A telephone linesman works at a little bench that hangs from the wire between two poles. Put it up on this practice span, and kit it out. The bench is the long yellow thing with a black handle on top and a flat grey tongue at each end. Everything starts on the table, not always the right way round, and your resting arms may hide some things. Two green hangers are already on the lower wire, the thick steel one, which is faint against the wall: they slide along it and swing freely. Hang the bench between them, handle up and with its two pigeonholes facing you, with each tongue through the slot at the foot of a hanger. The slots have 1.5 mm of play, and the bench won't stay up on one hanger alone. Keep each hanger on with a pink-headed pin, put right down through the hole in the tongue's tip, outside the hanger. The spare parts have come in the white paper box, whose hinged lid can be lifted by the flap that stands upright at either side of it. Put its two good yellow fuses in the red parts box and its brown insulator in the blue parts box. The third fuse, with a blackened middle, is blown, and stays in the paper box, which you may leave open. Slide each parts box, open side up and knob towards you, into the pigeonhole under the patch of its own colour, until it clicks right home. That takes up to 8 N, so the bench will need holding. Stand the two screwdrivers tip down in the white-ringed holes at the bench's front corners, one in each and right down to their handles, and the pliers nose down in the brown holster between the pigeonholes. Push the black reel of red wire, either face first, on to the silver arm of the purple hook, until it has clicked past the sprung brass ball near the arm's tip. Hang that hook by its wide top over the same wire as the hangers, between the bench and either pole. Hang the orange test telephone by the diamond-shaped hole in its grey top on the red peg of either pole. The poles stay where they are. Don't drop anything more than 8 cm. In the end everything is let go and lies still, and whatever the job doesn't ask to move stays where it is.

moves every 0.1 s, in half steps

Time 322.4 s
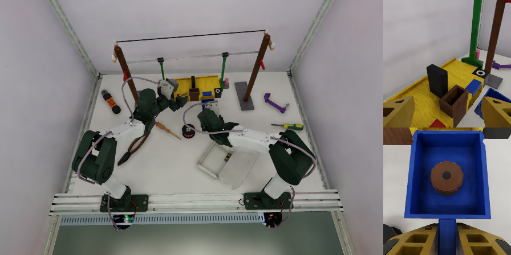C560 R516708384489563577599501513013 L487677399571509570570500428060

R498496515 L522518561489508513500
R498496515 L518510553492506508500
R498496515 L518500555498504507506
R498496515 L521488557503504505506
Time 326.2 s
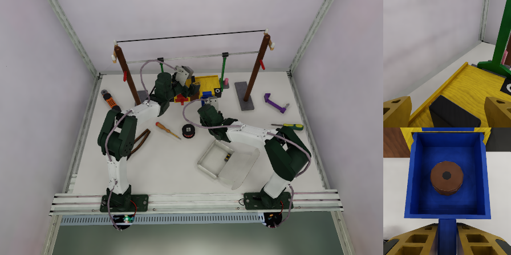C560 R515708389488563577599502513013 L500684420573515567567503426065

hold
hold
hold
R500502506
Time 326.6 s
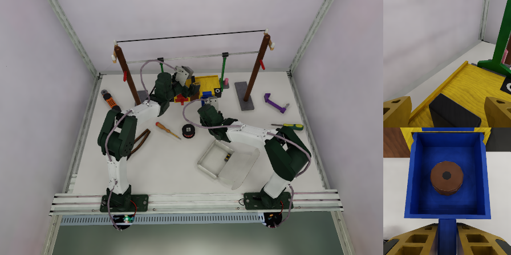C560 R515708389488563577599502513013 L499685420573515567568502426065

R499506511
R499510513
R499512513
R501516512 L496492507505500503500
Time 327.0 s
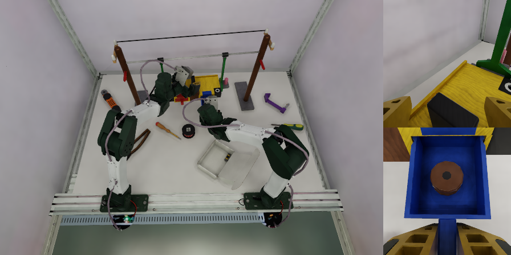C560 R514709391488561578599503513013 L499685420573515567568501426065

R501518512 L493488514512500505500
R503518512 L492488517514500505500
R503516512493498498490 L492494517514500505500
R503516512493498496490 L489496515514500505494
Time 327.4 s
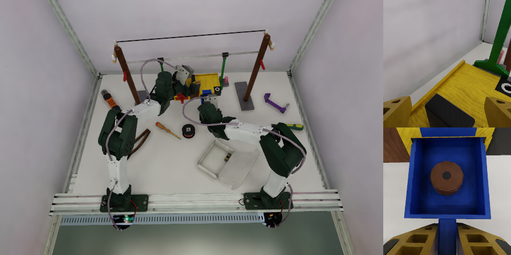C560 R514709394488561579599503513013 L500684421573515567567503426064

R504518509490498494490 L492492517516500504494
R504516509490498494490 L493486514519502503491
R506518509490498494490 L497484513519502501494
R506516509490498494490 L497484511519502501491
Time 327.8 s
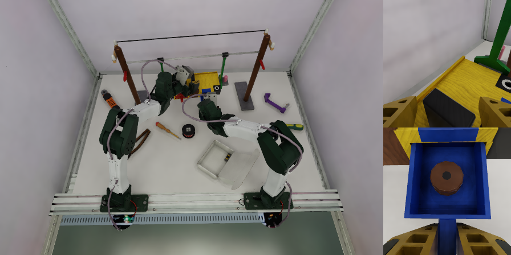C560 R514709398488561578599503513013 L499686423572515568568506426053

R506516509490498494490 L497486511518502499493
R507516511490498494490 L497484511518500499490
R505514511490498494490 L497484511518500499493
R504514509490498494490 L496482509516502500460
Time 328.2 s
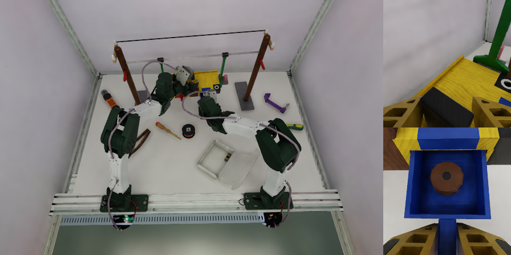C560 R514709401488561578599503513013 L500686424572512568568507427040

R504512509491498496490 L496482507515502500460
R504510509491498496490 L497484505513502501463
R505508511493500496490 L499484502512502499463
R505506513493500498490 L499484502510502499463
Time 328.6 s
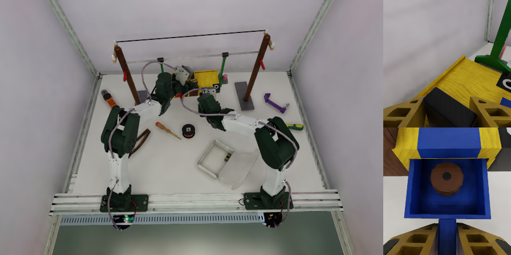C560 R513709403488562577599503514013 L499686424572512569568508428038

R503504514 L498484500510504499490
R505504511 L502484500510504499490
R505502513498500499490 L502486500510504499490
R505500513 L503486497508504500490
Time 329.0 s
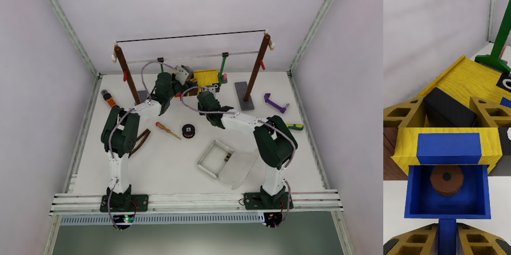C560 R513708405487563577599503514013 L499686425571511569569509428038

R504500516 L503486497508504500490
R505500513 L503486497508504500490
R506500509 L503486497508504498490
R508502506 L503486497508506498490
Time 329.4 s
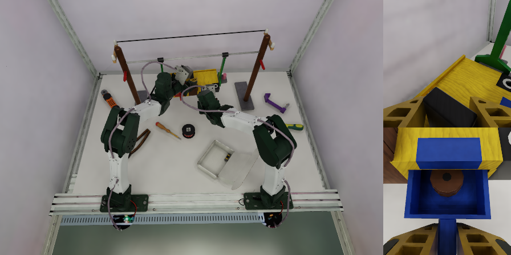C560 R512708406487563577599502515013 L498686425571511570569510428038

R507502504 L503486497508506498490
R507502504 L505486497508506498490
R507502504 L505486497508506498490
R507502504 L505486497508506498490
R507502504 L505486497508506498490
R507502504 L505486497508506498490
R507502502 L505486497508506498490
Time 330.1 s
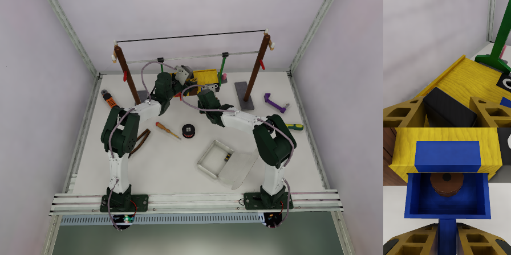C560 R513708407487563577599502515013 L499686425571511569568510428038

R506502500 L505486497506504499490
R504502499 L503486497506504499490
R503502497 L503486497506504499490
R503502497 L503486497506502499490
R503502497 L503486497506502499490
R503502497 L503486497506502499490
R503502497 L503486497506502499490
R503502497 L503486497506502499490
R503502497 L501486498506502499490
R504502499 L501486498506502499490
R503502497 L501486498506502499490
R503502497 L501486498506502499490
R503502497 L501486498506502499490
R503502497 L501488498
R503502497 L503488497506502499490
R502492491517502502506 L501500498500500498490
R500482485534504504500 L499512496491498498490
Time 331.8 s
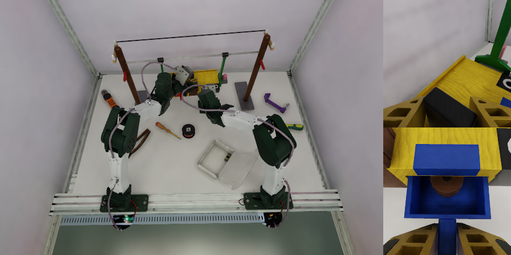C560 R513708407487561578599502514013 L499686424572510568568511427038

R502498485544504503514 L498510499491498498490
R503512489546504501500 L496512499491496498490
R500506494548502502508 L494510500491496498490
R489488499553500505500 L494510500491496498490
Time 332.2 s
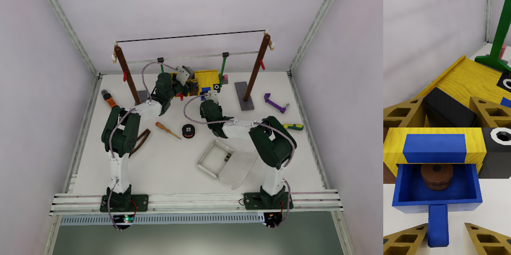C560 R515710406490544589599501511025 L500686424573510568567511427038

R485476522540498504500 L494510500491496498490
R482464544528496503500 L494510500491496498490
R483456546520496505500 L500516494489500499490
R484452543516496506500 L507522486487504499490
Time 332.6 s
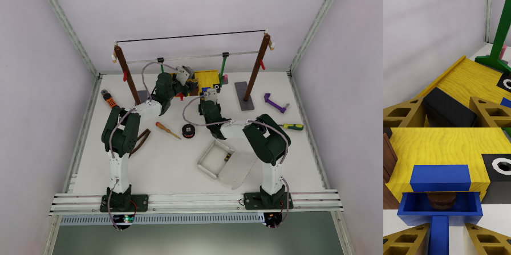C560 R514706411490532594599502510025 L500686424573510568567510427038

R488462532514496505500 L515526480486508502490
R486472526511494503500 L518532475484510502490
R489474530511494503500 L516532475484510502490
R489474530509494504500 L518532475484510502490
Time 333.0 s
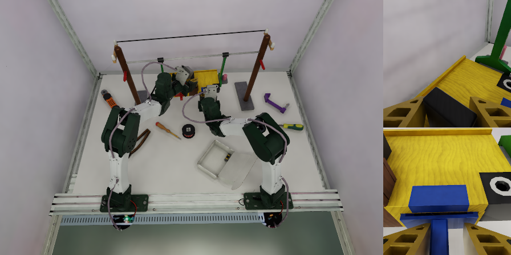C560 R514704414490530595599502510025 L499686425572510569568510427038

R487474530509494504500 L520532474484512502490
R484476527507494504500 L518532475484512502490
R487476530507496504500 L520532472484512502490
R488474532507496504500 L523532469484514502490
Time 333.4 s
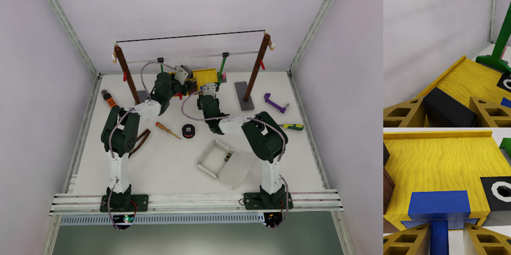C560 R512704416489530595599502511025 L498685426571510570569511429038

R491476529509496504500 L529534468484514502490
R494474524510496506500 L532534465484516502490
R495474522510496506500 L534534462482518503490
R497474521510496506500 L534534462482518501490
R495474522510496506500 L534536462482518501490
R495474522510496506500 L534536462482518501490
R499482494508496506505 L522526474486512502490
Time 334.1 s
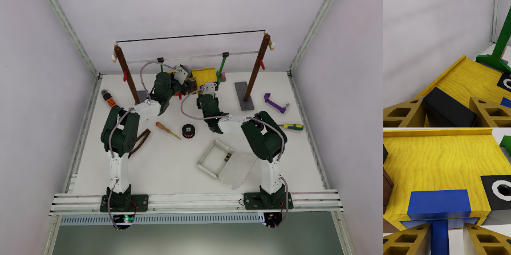C560 R512704417489531595599501511026 L497685426570509571570511429038

R501490465508496506505 L513518484488506501490
R503496448506496507500 L508514490489502499490
R496478435493494506500 L506514490489502499490
R486450437481492507500 L497512497492498500490
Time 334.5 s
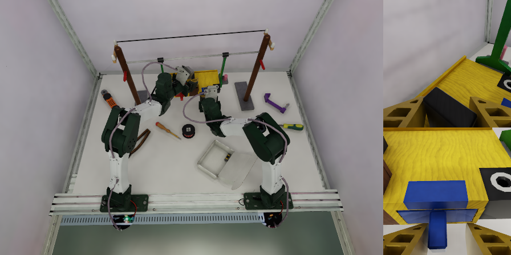C560 R514706413490531594599501510029 L499686424572510568568510427037

R482444430470490504500 L499502482489500499490
R489458424461490500500 L502494468487500499490
R490490438466492496500 L500494469487500499490
R493516434459490494500 L498496469485498500490
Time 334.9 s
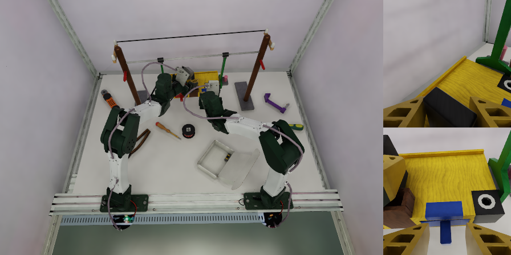C560 R514693406489541591599506509029 L499686423572511568568508427037

R491528434457490492500 L499496471484498500490
R491520432459488494500 L499496471484500500490
R490506437464490497500 L499496471485498500490
R493506442468490496500 L499496473485498500490
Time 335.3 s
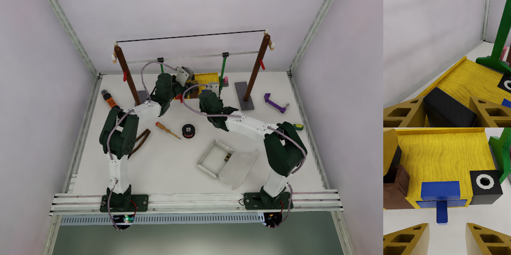C560 R515695401491555583600503508029 L499686422573514567568504426037

R494510446470490495500 L499496473487498499490
R495514448470488495500 L500496475488500501490
R493512450472488495500 L500496475488500501490
R489504457479490499500 L501496471486500502490
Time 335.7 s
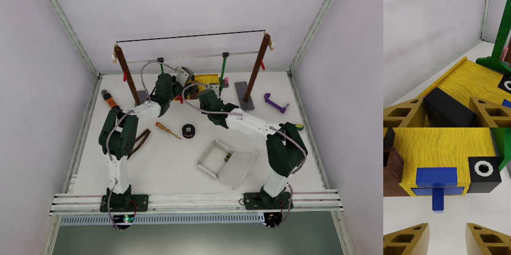C560 R516697398493564576600501508029 L500686421573515567568502426037

R489502466485490500500 L500496467482500501490
R488502468488490501500 L498496469484498500490
R486500470490490502500 L499496473486498502490
R485496475493490504500 L498496478490498502490
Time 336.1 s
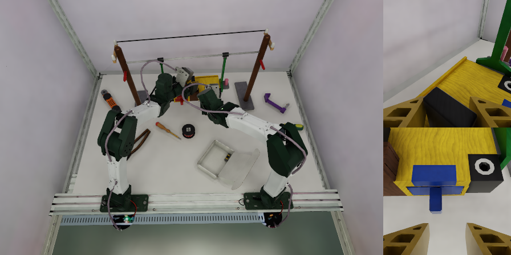C560 R517698397494567574600500509029 L500686419573517566568498426037

R483494475495490505500 L499496480492500502490
R484494477495492505500 L499496480492500502490
R484494477495492505500 L499496480492500502490
R484492477495492505500 L499496480492500502490
R484494477495490503500 L499496480492500502490
R484492477495490503500 L499496480492500502490
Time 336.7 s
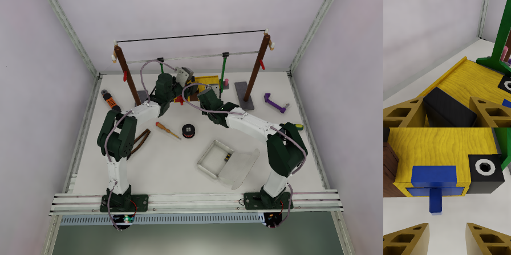C560 R517698397494567574600500508029 L500686419573518566568497426037

R484492477495490503500 L497496482494500501490
R484492477495490503500 L501496487
R484494477495490503500 L502496493
R484494477495490503500 L503496495
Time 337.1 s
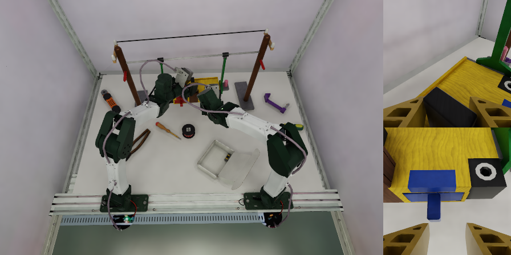C560 R516698397493567574600500509029 L499686417572520566568495427037

R486492479497492503500 L503496495
R487494483497494503500 L503496495
R487492483497494503500 L503496495
R490492484497494503500 L503496495
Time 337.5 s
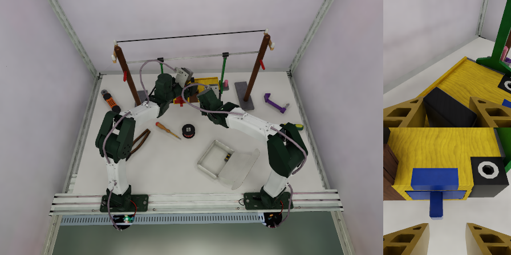C560 R516698396493568573600500510029 L499686417572520566568495427037

R490492484499494504500 L501496498
R490494484499494504500 L501496498
R490494484497494505500 L501496498
R490496484497494503500 L501496498
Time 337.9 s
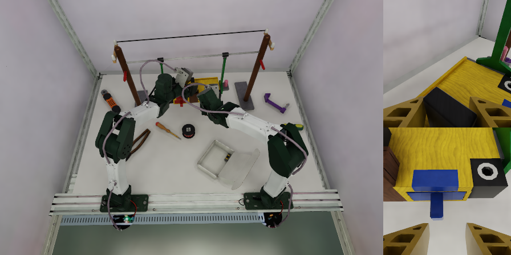C560 R516698396492568573599501510029 L499686417572520566568495427037

R490498484497494503500 L501496498
R490498484497494503500 L501496498
R490498486497494503500 L501496498
R490498484497494503500 L501496498
R515508469496494501500 L504496499502500501522
R538518455493496498500 L504496499502502501522
R560530443492496494500 L502496500502502501519
R556512438496496499500 L497504505
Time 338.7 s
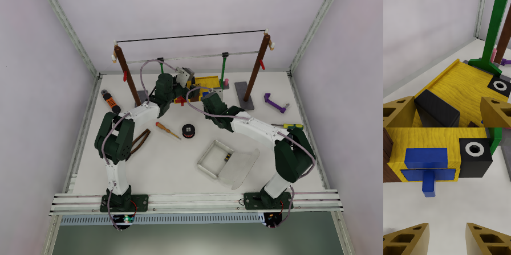C560 R521698390493569572600500510029 L501684416573519565567497426057

R553492439501494504500 L492514510
R530488457501494506500 L492516510
R514496474501492504500 L492514510
R501514487496492499500 L468504496497498497500
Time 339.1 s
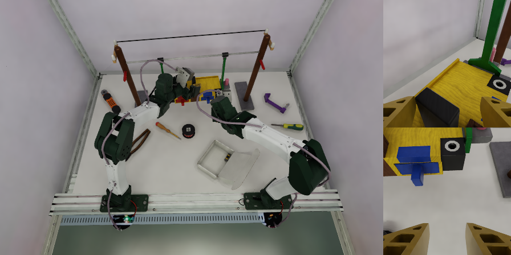C560 R527693385491566575599503510029 L500684415573519565567497426057

R499528488493492496500 L444494481500498494500
R499526488493494498500 L434490461
R499526488495494497500 L434484459503496495500
R499526488495494497500 L452490448501492496500
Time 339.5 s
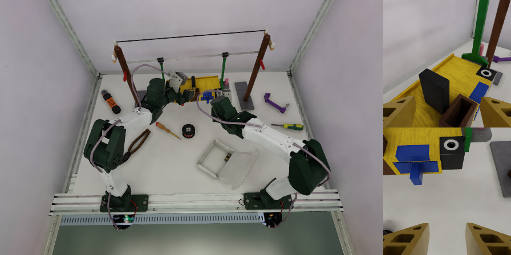C560 R527694385491566574599503510029 L493680406574517565566497425057

R499526490495494497500 L468502438499490494500
R499524490495494497500 L475512442495488495500
R499524490495494497500 L474522447489482497500
R499524490495494497500 L467530451481476497500
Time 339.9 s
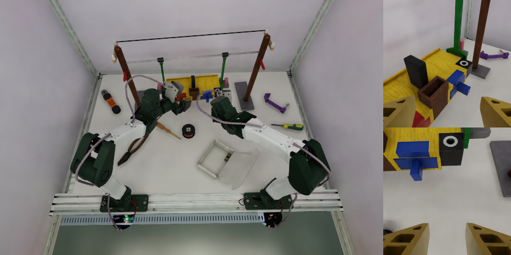C560 R527694385491566574599503510029 L490679392574516565566498425057

R499524490495494497500 L463532468479474497500
R499524490495494497500 L463524499472466495500
R498518492495494497500 L465520523463458493500
R497508497 L462540528451452494500
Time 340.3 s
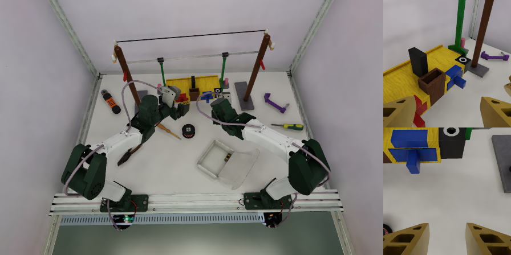C560 R527697384490568572599502512029 L488678387568519570573491432057

L457546527447450495500
L453544526447448493500
L451546525445448494500
L453562525443448496500
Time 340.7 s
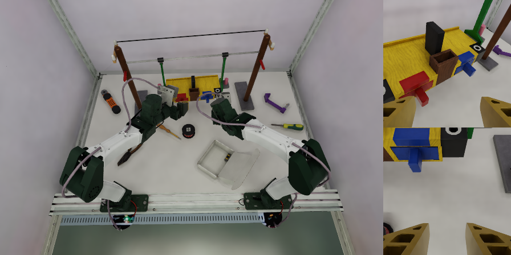C560 R527697384490568572599502512029 L484682388556533576583476449057

L456576524442450500500
L456580522440448501495
L455584520441448503495
L449586517439446503500
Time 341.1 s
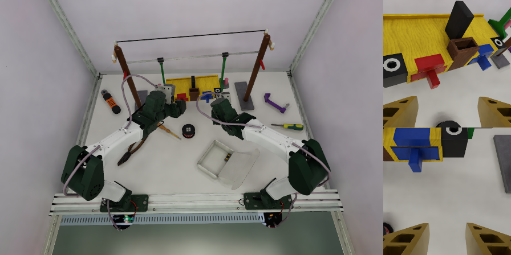C560 R527697384490568572599502513029 L481687390544549575589465470053

L444588514439446503500
L441584511439444503500
L437582512441444505500
L436582508441444505500
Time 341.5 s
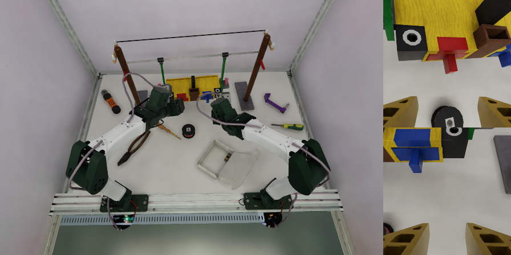C560 R527697384490568572599502513029 L477692390533565569591460495053

L433582505440444507500
L436582500437444506495
L443580494437448504495
L441580488437448504500
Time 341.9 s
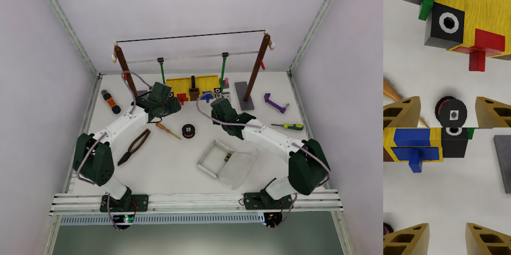C560 R527697384490568572599502513029 L473697391523577559590459518049

L442582484435448504500
L444580481435448504500
L447578478435450504500
L446576475433450505500
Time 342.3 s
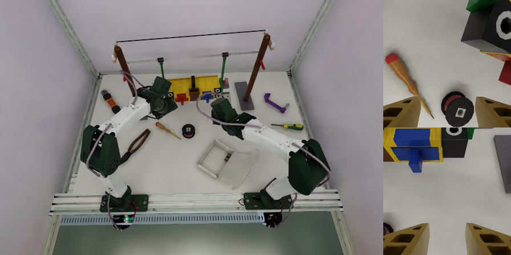C560 R527697384490568572599502513029 L467703391514590542582466545049

L445574471433450505500
L446574468431450505495
L447574462431450505495
L446572460429450506500
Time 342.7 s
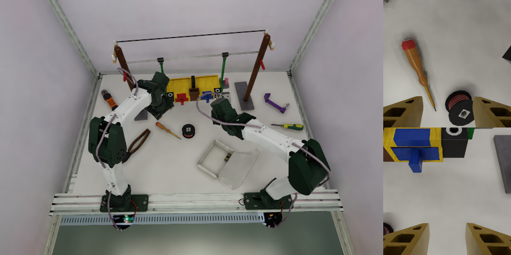C560 R527697384490568572599502513029 L463708391510596524571476566044

L446568458430450508500
L453568462442460509500
L462568466453470508500
L469566469463476507500
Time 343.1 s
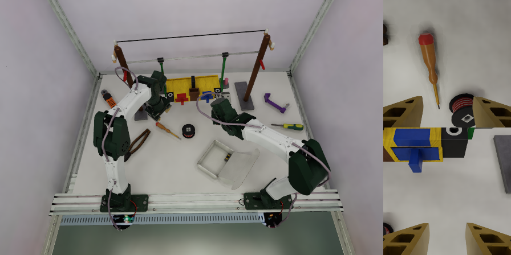C560 R527697384490568572599502513029 L459712390510599511562486577044

L471564474467480508500
L469566477469480510500
L470570479469482510500
L470574479469482510500
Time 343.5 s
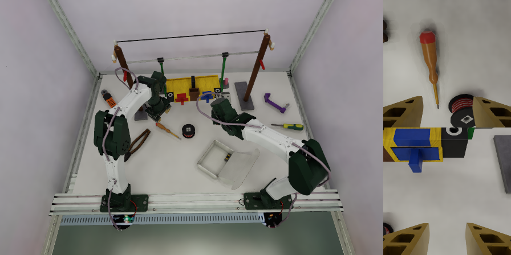C560 R527697384490568572599502513029 L459714390510599509559487579044

L470576481471482509500
L470570481474484511500
L470564481474486511500
L470558481474486511500
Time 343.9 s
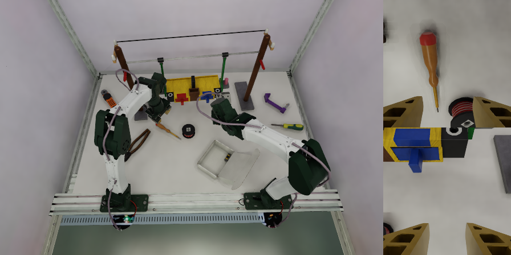C560 R527697384490568572599502513030 L459716390511599508558487580044

L470558481474486511500
L470558481474486511500
L470558479474486511500
L470558479474486511500
L470558479474486511500
L470558479474486511500
L470558479474486511500
L474552478476488510500
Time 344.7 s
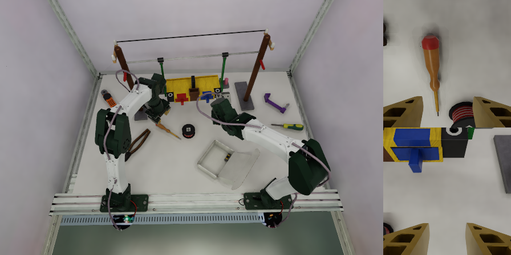C560 R527697384490568572599502513030 L458718390510599506557489582044

L478542479478490510500
L480540478480492509500
L480540478480492509500
L480540478480492509500
L480540478480492509500
L480540478480492509500
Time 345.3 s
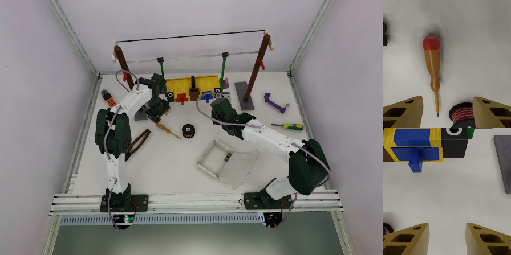C560 R527697384490568572599502513030 L458718390510599506556490582044

L480540478480492509500
L480534478482494509500
L483522482485496506500
L488506486491498504500
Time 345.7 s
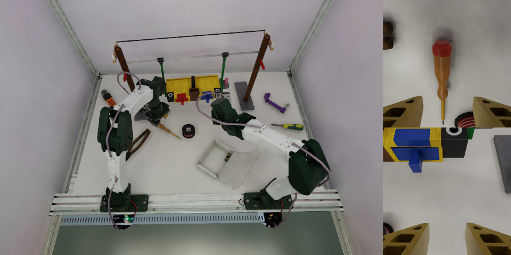C560 R527697384490568572599502513030 L456723388507600499554496584044

L492500492495498503500
L492500494
L495500495
L495500495
L500520492496502501500
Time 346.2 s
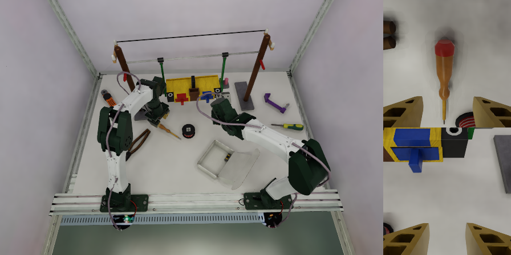C560 R527697384490568572599502513030 L456723388507600499554497584044

L503536487494504500500
L505546486494506500500
L508532498
L510526506503504497500
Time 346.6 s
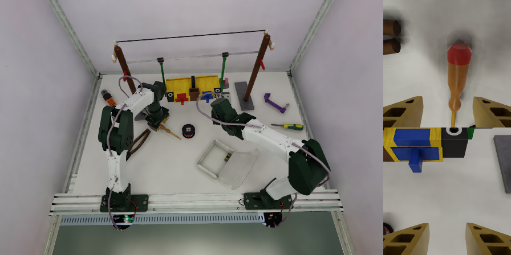C560 R527697384490568572599502513030 L455729385506600494554502584044

L510524508505504497500
L510524506503504497500
L510520508503504497500
L511520512503504497500
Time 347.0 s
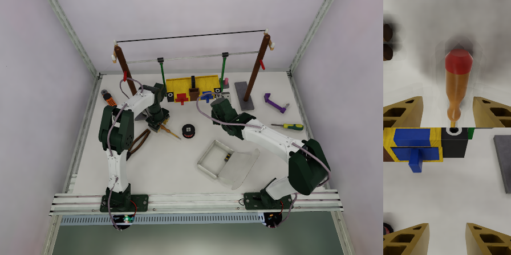C560 R527697384490568572599502513030 L455732385506600495554501584044

L511522510503504497500
L510524508
L510520508
L508514508
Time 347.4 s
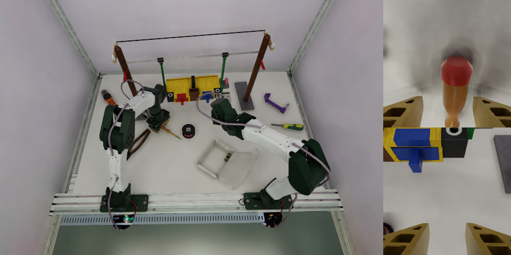C560 R527697384490568572599502513030 L456735386506600495554501584044

L508508506
L507504504
L509504502
L509504502
L509504502
L507504502
L507502502
L507502502
L509502502
L509502502
L509502502
L507502502
L507502502
L507502502
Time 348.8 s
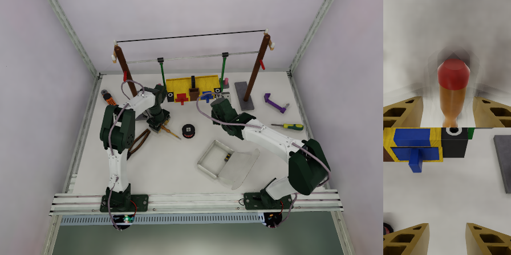C560 R527697384490568572599502513030 L456735386506600496554500584044

L507502502
L507502502
L505502503
L505502503
L505502503
L507502502
L507502502
L505502503
L505502503
L505502503
R487498505508486506500 L505502503501504498460
R474496511516472513500 L505500503501504498460
R463490516523460517500 L502500501501504498478
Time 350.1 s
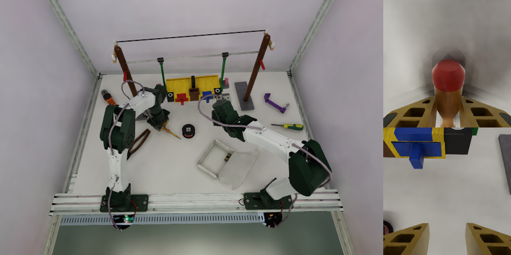C560 R526700384484567572598503518030 L456736386507600496554499584019

R450474521530454521500 L502500501500502500482
R442472525528454522505 L500470502504504501482
R442476523525456518505 L501440504507504502482
R446486522522460515500 L500412506511506503490
